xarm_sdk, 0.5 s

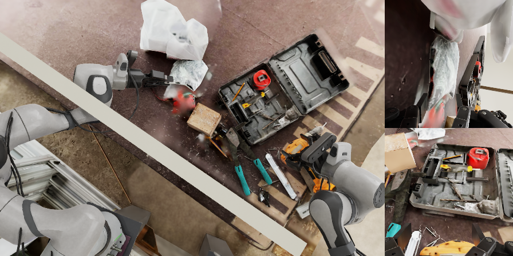R 550 -283 114, 31 60 -74, 88 -48 -2, 88. L 627 235 42, 40 -83 -39, 18 -34 92, 43. Camera 292 2 1257, 16 6 -99, 36 -93 0
right.set_servo_cartesian([550.2, -282.7, 113.6, -178.7, -42.2, 60.5])
right.set_gripper_position(845)
left.set_servo_cartesian([627.1, 234.5, 42.1, 112.8, 0.6, 25.8])
left.set_gripper_position(414)

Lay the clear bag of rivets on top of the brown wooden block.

right.set_servo_cartesian([550.2, -282.8, 113.5, -178.6, -42.2, 60.4])
right.set_gripper_position(850)
left.set_servo_cartesian([629.2, 233.6, 43.1, 113.3, 0.0, 25.7])
left.set_gripper_position(4)
